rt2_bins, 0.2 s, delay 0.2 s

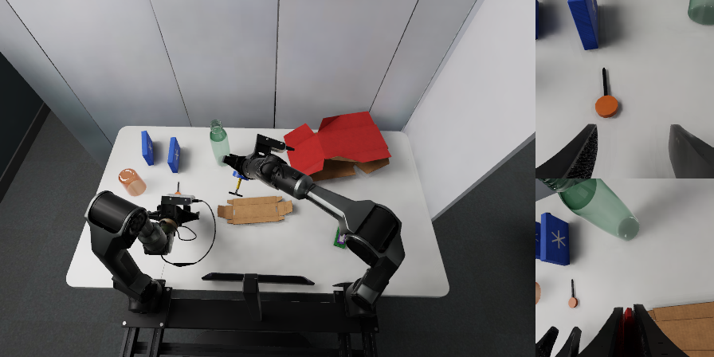R 334 36 229, 54 36 -76, -4 -89 -45, 5. L 287 269 59, 82 4 -57, 3 -100 -3, 48. Camera -158 -40 978, 51 1 -86, 2 -100 0

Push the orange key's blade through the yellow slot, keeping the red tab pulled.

0 139 134 140 131 112 138 255 127 127 129 128 128 128 125
